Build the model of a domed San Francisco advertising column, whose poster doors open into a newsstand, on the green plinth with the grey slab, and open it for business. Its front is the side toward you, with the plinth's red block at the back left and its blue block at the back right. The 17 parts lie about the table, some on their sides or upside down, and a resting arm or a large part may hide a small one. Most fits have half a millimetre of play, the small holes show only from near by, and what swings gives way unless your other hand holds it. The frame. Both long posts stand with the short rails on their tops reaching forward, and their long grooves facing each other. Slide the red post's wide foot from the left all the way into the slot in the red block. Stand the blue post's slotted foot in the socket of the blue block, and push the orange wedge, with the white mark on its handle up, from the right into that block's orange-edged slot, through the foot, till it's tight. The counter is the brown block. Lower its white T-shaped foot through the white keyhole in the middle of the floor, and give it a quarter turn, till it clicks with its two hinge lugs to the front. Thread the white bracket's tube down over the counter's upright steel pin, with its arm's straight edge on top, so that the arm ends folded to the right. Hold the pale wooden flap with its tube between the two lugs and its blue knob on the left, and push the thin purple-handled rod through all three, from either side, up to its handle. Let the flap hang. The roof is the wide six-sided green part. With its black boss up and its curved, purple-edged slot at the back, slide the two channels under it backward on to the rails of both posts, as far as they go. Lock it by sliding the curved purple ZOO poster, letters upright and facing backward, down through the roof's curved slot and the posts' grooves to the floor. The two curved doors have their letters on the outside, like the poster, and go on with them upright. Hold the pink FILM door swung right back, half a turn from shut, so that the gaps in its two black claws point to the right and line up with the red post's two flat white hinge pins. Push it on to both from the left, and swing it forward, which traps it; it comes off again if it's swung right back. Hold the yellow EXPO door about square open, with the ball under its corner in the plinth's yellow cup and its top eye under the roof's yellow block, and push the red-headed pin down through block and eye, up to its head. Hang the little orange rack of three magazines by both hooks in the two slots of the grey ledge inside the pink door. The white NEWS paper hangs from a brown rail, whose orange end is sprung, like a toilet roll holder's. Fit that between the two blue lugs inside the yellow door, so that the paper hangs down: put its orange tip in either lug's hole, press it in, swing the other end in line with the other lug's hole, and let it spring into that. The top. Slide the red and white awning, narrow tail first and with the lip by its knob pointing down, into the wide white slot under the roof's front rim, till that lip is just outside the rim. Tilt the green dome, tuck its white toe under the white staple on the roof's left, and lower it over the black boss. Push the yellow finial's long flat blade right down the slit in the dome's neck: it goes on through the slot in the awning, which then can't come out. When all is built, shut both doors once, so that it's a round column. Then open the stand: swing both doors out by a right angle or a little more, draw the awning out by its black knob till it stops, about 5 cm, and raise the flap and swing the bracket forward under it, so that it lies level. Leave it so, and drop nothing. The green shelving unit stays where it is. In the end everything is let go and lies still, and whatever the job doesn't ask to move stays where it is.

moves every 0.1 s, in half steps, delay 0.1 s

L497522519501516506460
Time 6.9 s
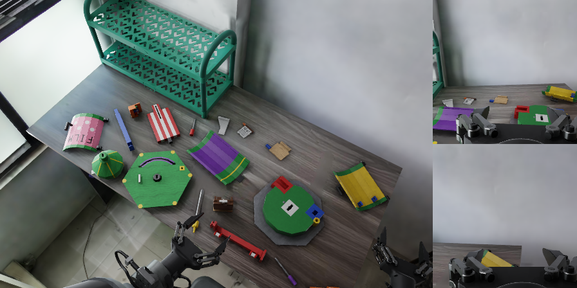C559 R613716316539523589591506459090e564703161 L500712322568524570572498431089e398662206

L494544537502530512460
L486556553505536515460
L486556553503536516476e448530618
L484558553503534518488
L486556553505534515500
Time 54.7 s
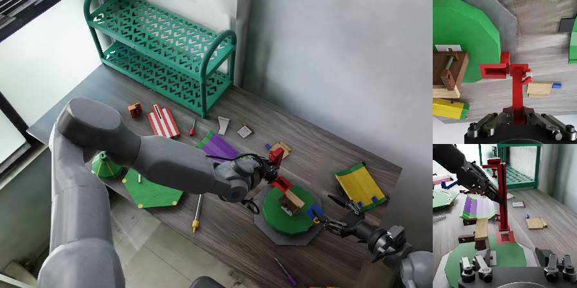C559 R574741344443538573579502561070e607691204 L546743378547572551430496571016e433642341

hold
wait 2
L504506497498502500490
L507510493
L505508495
L503504495
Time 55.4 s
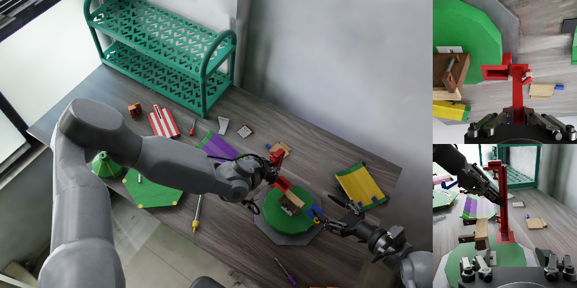C559 R574741344443538573579502561070e607691204 L547744377548572550430496572016e434643341

hold
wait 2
L503502495498498500490
L509502491
L509502491
L506502489
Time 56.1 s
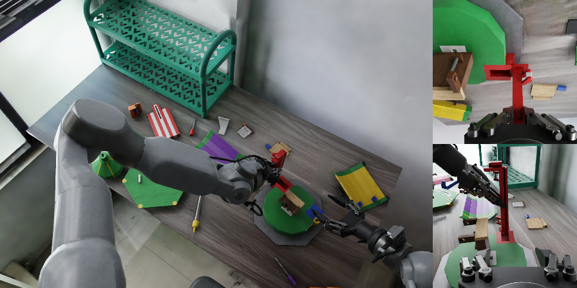C559 R574741344443538573579502561070e607691204 L548744377547572551429496571016e435643342

L508500487
L510500484
L512500484
L512500486
L508500489
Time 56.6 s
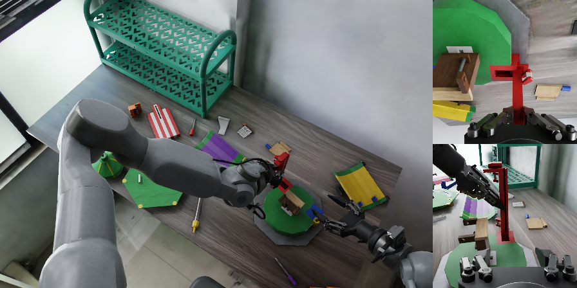C559 R574741344443538573579502561070e607691204 L549744375546573551429496571016e436644342

L512500486
L514500484
L508500489
L508500489
L510500488
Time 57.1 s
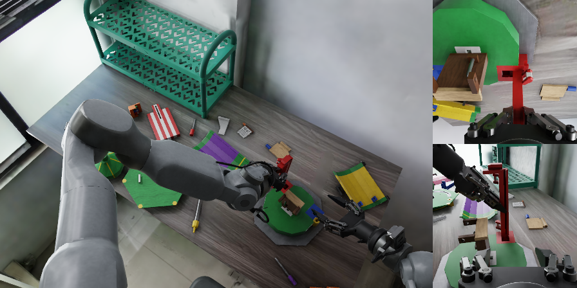C559 R574741344443538573579502561070e607691204 L551744372547573550429496571016e438644342

L510500488
L509500491
L509500491
L508500489
L507500491
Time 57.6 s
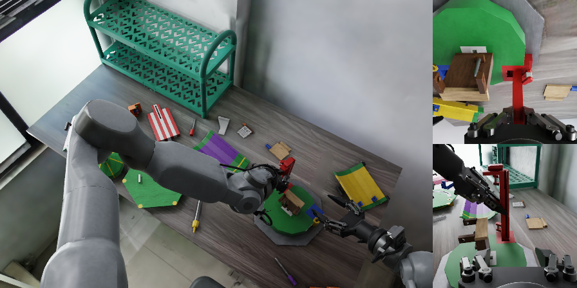C559 R574741344443538573579502561070e607691204 L553744370547573550429496571016e440645342

L503500495
hold
hold
L500500498500500500514
L500500498500500500511
L502500500500500500509
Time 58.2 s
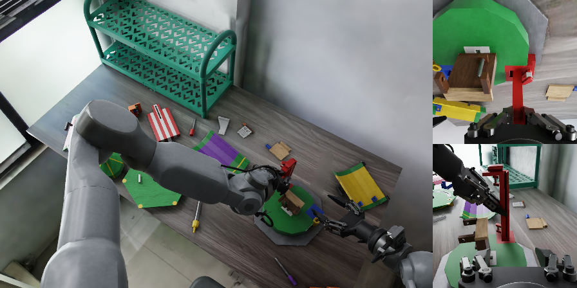C559 R574741344443538573579502561070e607691204 L554744370547573550430496571020e440645342

hold
hold
hold
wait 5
L481478485
L465456469
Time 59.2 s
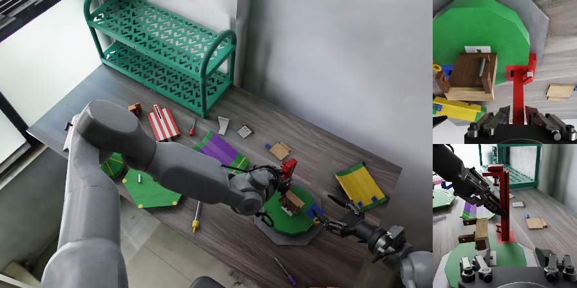C559 R574741344443538573579502561070e607691204 L552743369546573550429496571025e437644342

L465444469491500491510
L470446475483500482510
L473458494478496477507
L482470501475496474500
L483474509475494472500
